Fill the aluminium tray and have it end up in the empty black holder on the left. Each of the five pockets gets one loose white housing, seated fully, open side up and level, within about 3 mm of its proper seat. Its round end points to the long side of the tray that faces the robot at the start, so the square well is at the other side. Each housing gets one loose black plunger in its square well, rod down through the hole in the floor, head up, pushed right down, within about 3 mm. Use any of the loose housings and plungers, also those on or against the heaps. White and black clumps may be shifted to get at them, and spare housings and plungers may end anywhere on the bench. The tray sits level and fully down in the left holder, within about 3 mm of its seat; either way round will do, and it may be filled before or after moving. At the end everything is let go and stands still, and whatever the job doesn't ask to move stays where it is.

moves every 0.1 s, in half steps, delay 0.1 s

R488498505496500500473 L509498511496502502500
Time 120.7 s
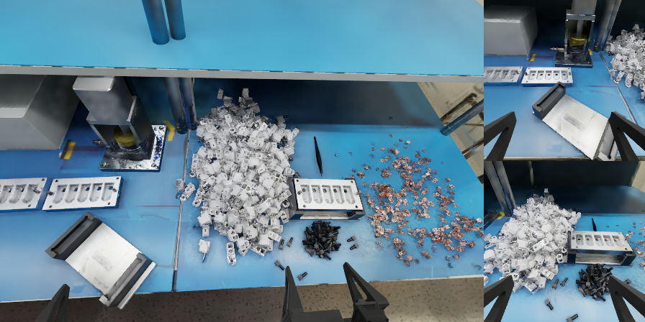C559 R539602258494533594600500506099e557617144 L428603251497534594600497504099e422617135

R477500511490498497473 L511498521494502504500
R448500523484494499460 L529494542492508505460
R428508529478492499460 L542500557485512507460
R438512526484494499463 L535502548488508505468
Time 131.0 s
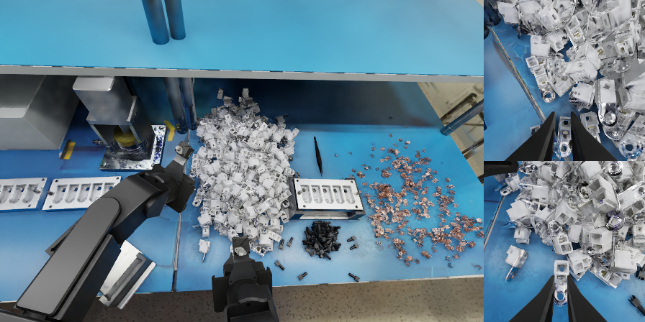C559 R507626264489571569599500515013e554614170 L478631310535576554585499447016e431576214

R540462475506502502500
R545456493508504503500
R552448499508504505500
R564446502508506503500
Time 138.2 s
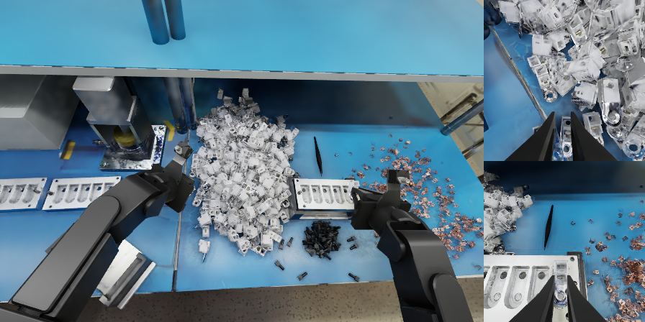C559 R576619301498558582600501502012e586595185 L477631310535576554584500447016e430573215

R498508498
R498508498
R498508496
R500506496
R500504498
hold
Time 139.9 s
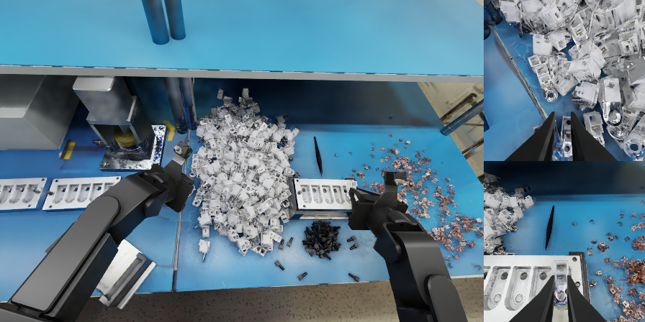C559 R576620302498556583600501501012e585595184 L477631310534576554584500447016e430573215

R504532494
R504528496
R504524494
R502520494
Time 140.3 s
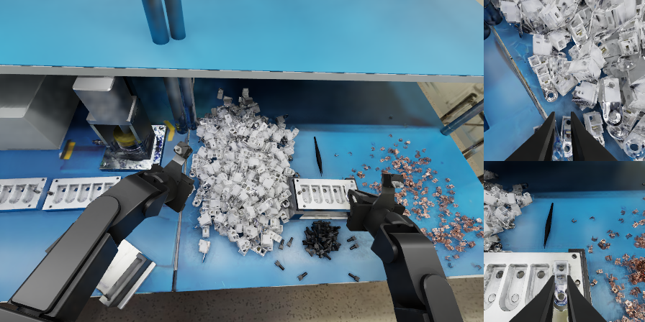C559 R576622301499556583600501501012e584595184 L477631310534576554584500447016e430573215

R502518496
R502518496
R502518496
R502516496
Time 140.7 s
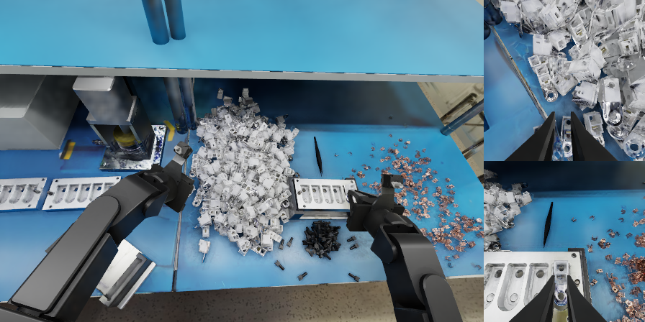C559 R576622301499556583600501501012e584595184 L477631310534576554584500447016e430573215

R500500500500500500500
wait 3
R502494502 L498502498
R504488502 L498504496
R504488500 L498506496500500498494
R504488498 L500508494500500498494
R504490496500500498500 L505512492
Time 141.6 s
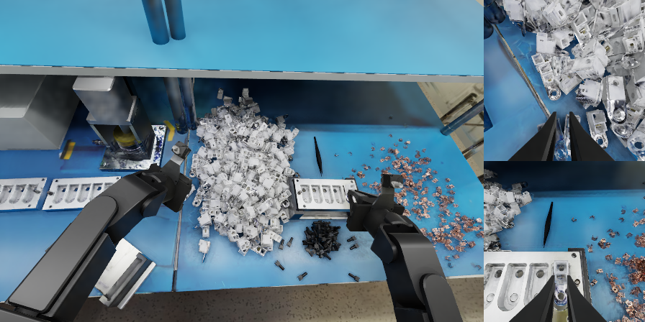C559 R576622301498557582600501501012e584596184 L476632310534577554585500447010e429573215

R504492494 L507512492
R502496496500500498500 L506510494
R498494500 L508508497
R498498500 L508508497
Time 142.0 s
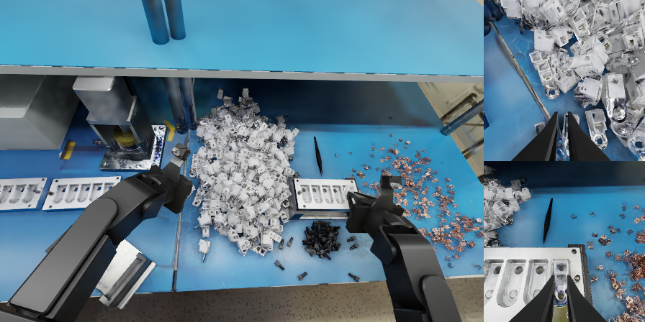C559 R576623301499558582600501501012e584596184 L476632310535576555585500447010e429574215

R498502500 L508504497
R498504500 L506506498
R496506500 L508506497
R498508500 L506506496498500500490
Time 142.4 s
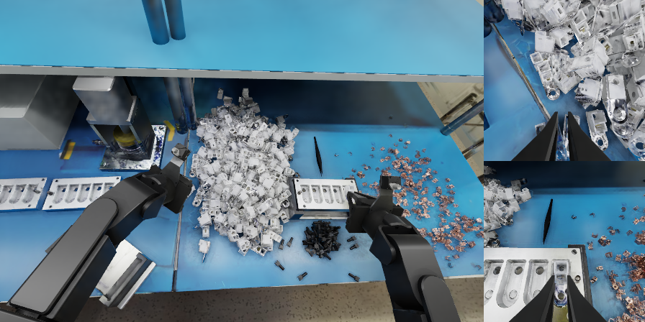C559 R576623301499557582600500501012e584596184 L476632310535576555585500447010e429574215

R498510500 L504502498498500500490
R498508498 L504502498
R498508498 L504504498
R498508498 L504504498
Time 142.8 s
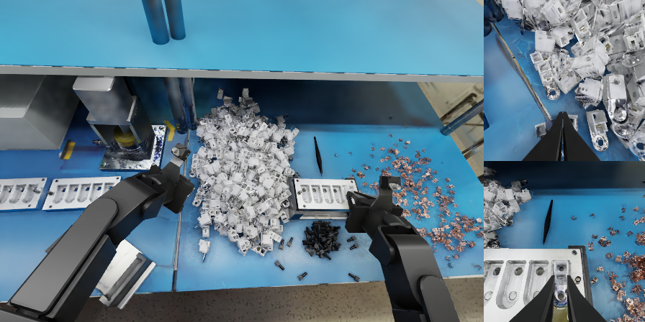C559 R576623301499557582600500501012e584596184 L476632310535576555585500447001e429573215

R498508498 L504502498
R498508498 L502504496
R498508498 L502506494
R498506498 L509504493
R498506498 L517502491
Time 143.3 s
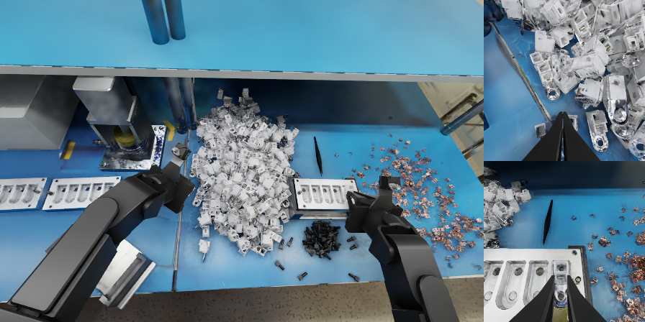C559 R576623301499556583600500501012e584596184 L476632310534576555585500447001e430573215

R498506498 L519502489
R498506498 L523502488
R500506498 L521504489
R500506498 L519502491e500500500
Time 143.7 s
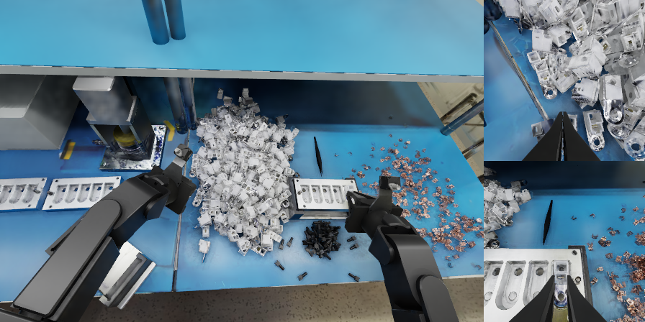C559 R576624301499556583600500501012e584596184 L477632309534577555585500448000e430574215

R500506498 L515498493
R500504498 L502494494502504504500
R500506498 L496482500
R500504498 L500474502
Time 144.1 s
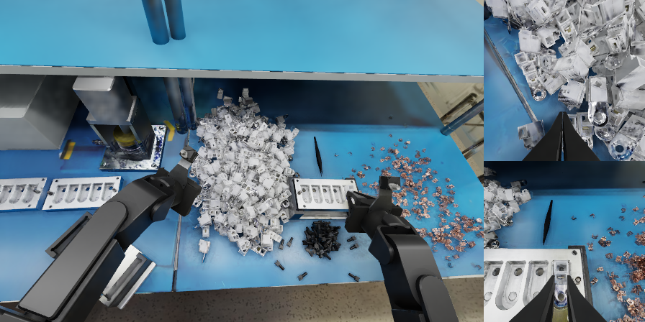C559 R576624301499556583600500501012e584596184 L480632308535577553585498447000e430574215

R500504498 L494474506
R500504498 L494474506
R500504498 L492476505
R500504498 L492476503
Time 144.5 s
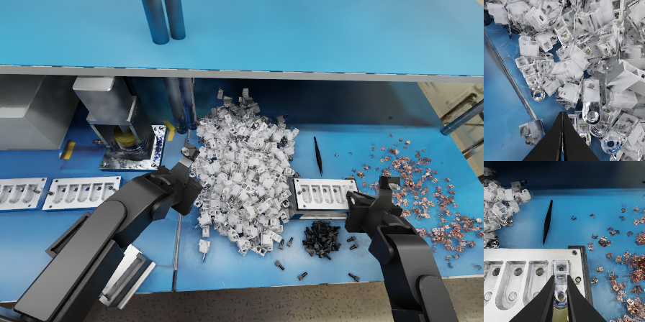C559 R576624301499556583600500501012e584596184 L481629307534578553584500446000e429574214

R500504498 L492478503
R500504498 L492480503
R500504498 L492482503
R500504498 L490486503
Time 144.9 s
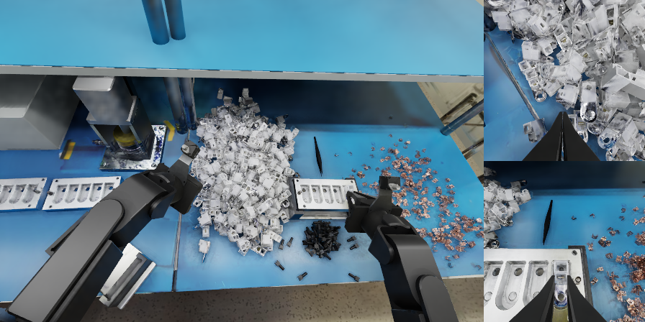C559 R576624301499556583600500501012e584596184 L481627307534578553584501446000e428575214

R500504498 L490488503
R500504498 L490492503
R500504498 L492494503
R500504498 L492494503
